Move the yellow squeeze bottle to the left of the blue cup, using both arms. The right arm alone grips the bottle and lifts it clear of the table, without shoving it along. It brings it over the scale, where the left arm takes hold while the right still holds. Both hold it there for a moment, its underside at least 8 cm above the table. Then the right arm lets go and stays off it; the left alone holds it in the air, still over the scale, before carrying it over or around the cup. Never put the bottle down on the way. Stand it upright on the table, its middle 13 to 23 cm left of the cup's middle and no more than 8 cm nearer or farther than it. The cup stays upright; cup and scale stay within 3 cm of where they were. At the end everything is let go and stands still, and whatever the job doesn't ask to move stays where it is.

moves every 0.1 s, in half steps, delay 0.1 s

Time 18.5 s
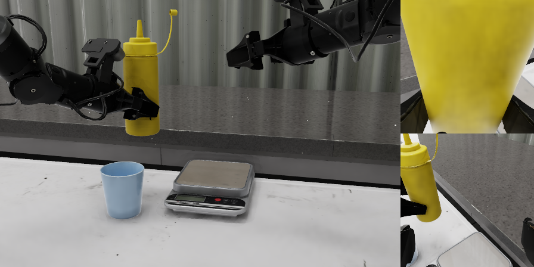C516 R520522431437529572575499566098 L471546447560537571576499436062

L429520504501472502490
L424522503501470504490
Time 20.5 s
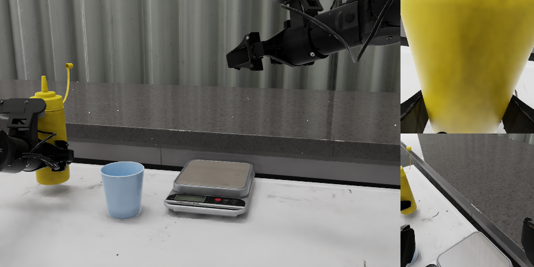C516 R520522431437529572575500566098 L427571450511537592599498489062

L507526494503508503490
L511526493503508503490
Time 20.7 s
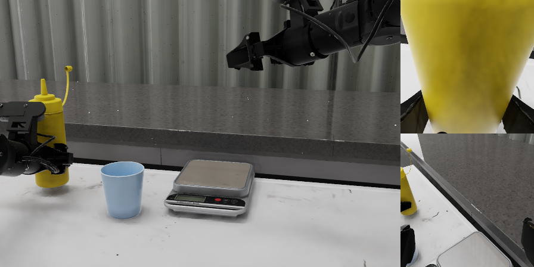C516 R520522431437529572575500566098 L427572450510537592599498490062

L511526493503508503490
L511528493501508504490
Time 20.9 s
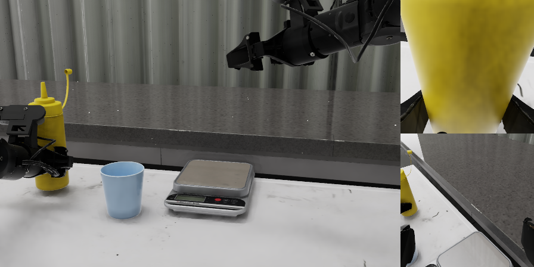C516 R520522431437529572575500566098 L426574450510537592599498490062

L513524493501508504490
L513518493503508503490
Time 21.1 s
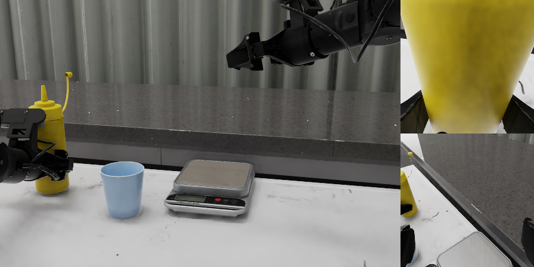C516 R520522431437529572575500566098 L426575450510538592599498490062

L513512495503508503490
L513510495503508503490
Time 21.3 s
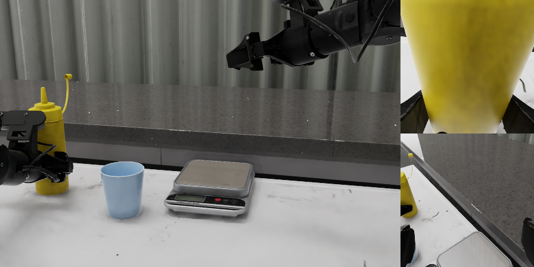C516 R520522431437529572575500566098 L426576450510537592599498490062

L513510493501508504490
L513510493501510504490
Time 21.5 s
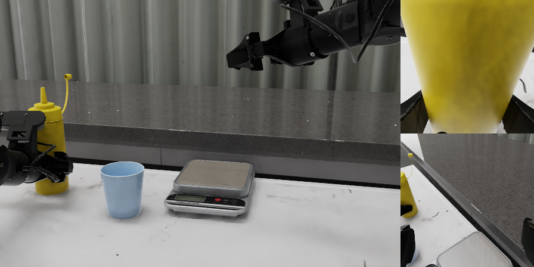C516 R520522431437529572575500566098 L426576450510537592600498490062

L513510493501508504490
L511508493501508502490
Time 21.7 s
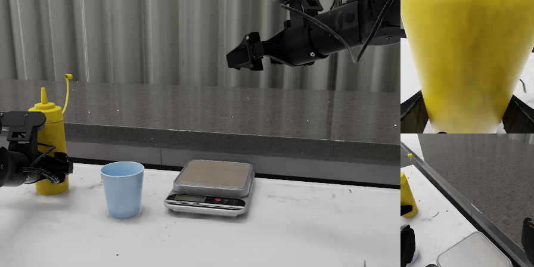C516 R520522431437529572575500566098 L427576450510536593599499489062

L507508494
L503508495
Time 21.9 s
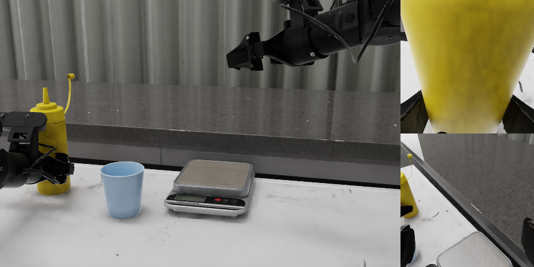C516 R520522431437529572575500566098 L427576450512535593599500487062

L501508496
L499508498
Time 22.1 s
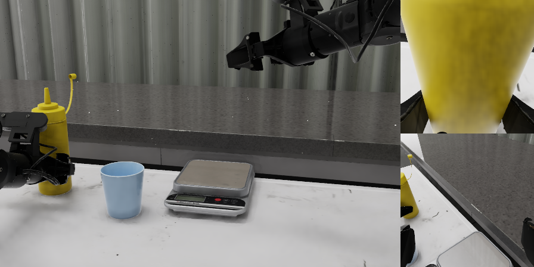C516 R520522431437529572575500566098 L428576449513535593599500486062

L498508499
L498508499
L498508499
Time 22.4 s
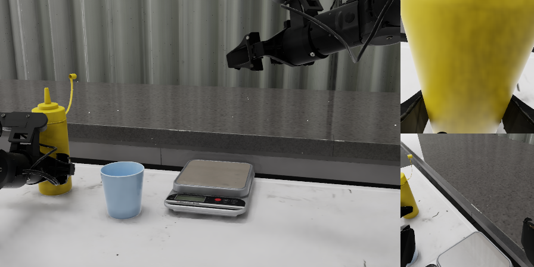C516 R520522431437529572575500566098 L428576449513535593599500486062

L498506499
L499506498
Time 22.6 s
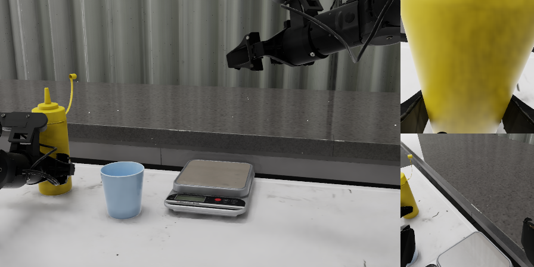C516 R520522431437529572575500566098 L428576449513535593599500486062

L499506498
L498506499
L499506498
L499506498
L499506498
L499504498
L499504498
L499504498
L499504498
L499504498498500501538
L499504498498500501538
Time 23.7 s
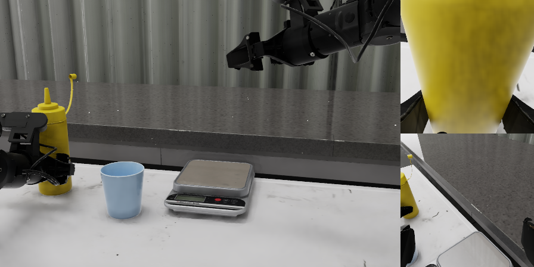C516 R520522431437529572575500566098 L428576449513535593599500486062

L501494502502500499526
L503472512510500499506
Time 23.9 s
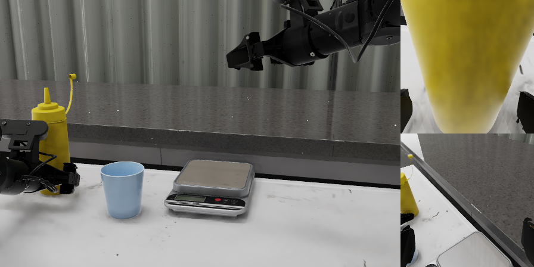C516 R520522431437529572575500566098 L428581447513541590599500486093

L504468514512500499500
L503470512512500499500
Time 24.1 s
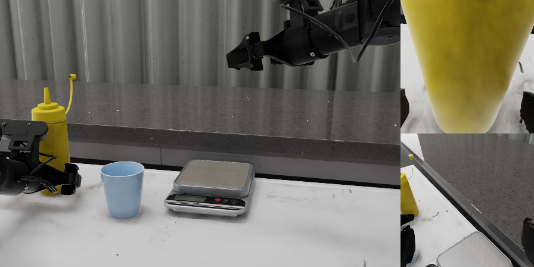C516 R520522431437529572575500566098 L427581447513541590599500486099

L503474512510500499500
L501474496508500498500
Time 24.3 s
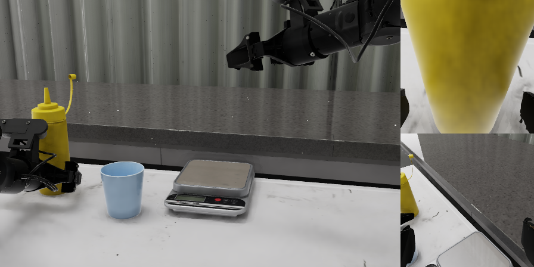C516 R520522431437529572575500566098 L428579448513539591599500486099

L496476478
L491470451
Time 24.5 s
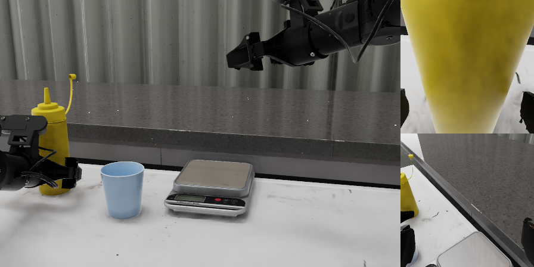C516 R520522431437529572575500566098 L428577448513537592599500486099

L490464430
L490452424
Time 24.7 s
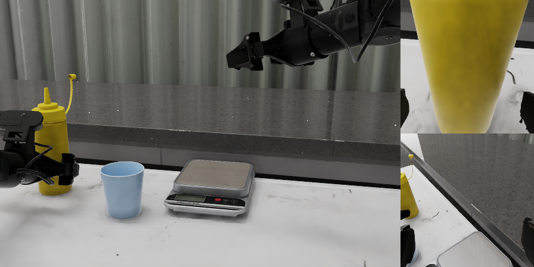C516 R520522431437529572575500566098 L427574444513536593599500486099

L488444424
L490452437
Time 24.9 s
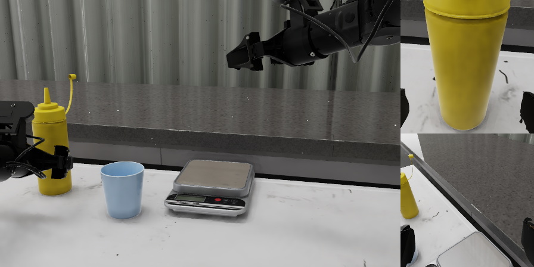C516 R520522431437529572575500566098 L427567438513533593599500486099

L490462447492500502500
L493488467490498503500
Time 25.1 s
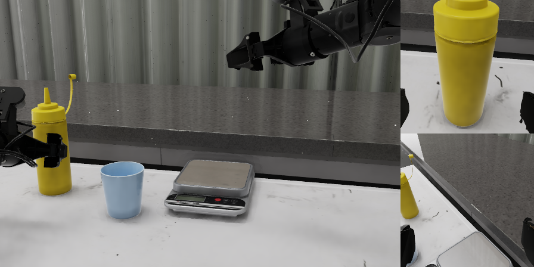C516 R520522431437529572575500566098 L426560434513532594599500486099

L495510481488498501500
L497524488488500501500
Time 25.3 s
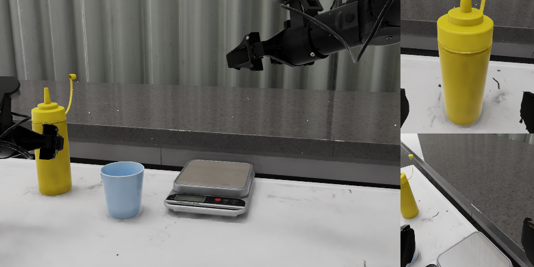C516 R520522431437529572575500566098 L426557432513532594599501486099

L496526493490498501500
L498526492490500501500
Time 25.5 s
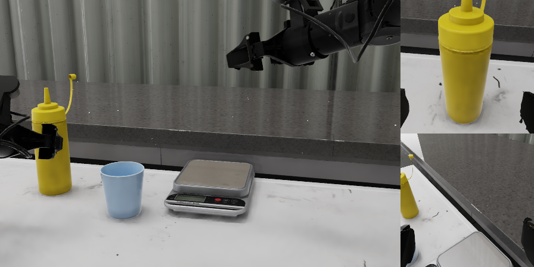C516 R520522431437529572575500566098 L425557431513533594599501486099

L498526492492500500500
L498522494492500500500
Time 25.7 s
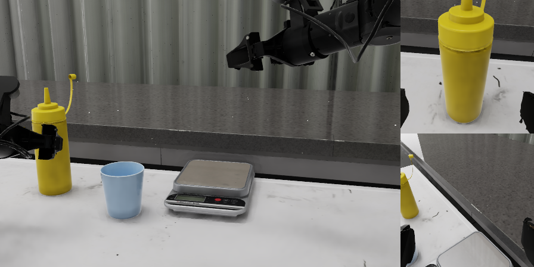C516 R520522431437529572575500566098 L425558431513533593599500486099

L499518496494500502500
L499512498
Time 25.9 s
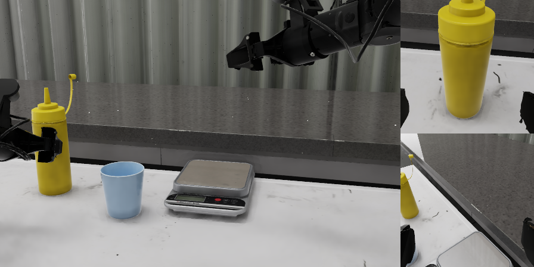C516 R520522431437529572575500566098 L425559430513535593599500486099

L500508500
hold
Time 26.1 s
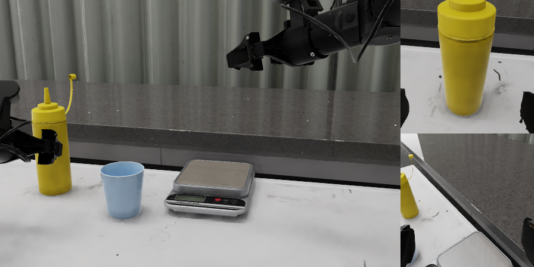C516 R520522431437529572575500566098 L425560430513536592599500486099

hold
hold
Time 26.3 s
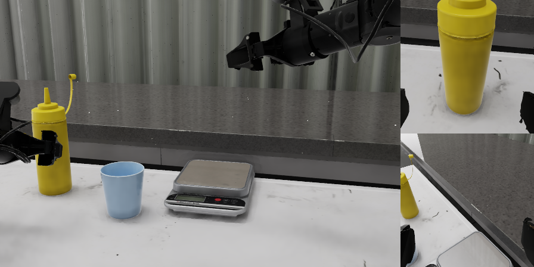C516 R520522431437529572575500566098 L425560430513536592599500486099

hold
hold
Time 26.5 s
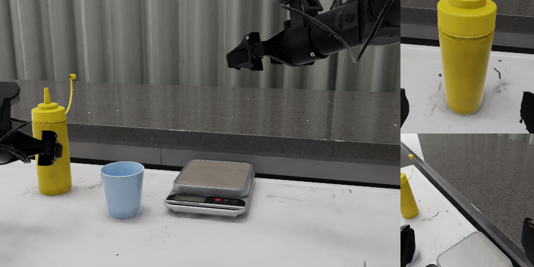C516 R520522431437529572575500566098 L425560430513536592599500486099

hold
hold
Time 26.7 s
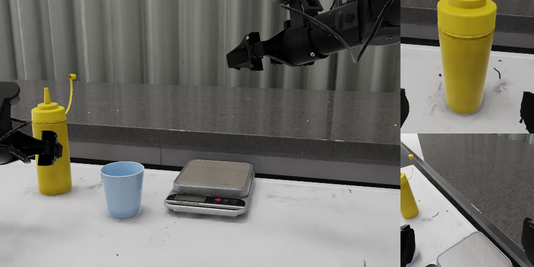C516 R520522431437529572575500566098 L425560430513536592599500486099

hold
hold
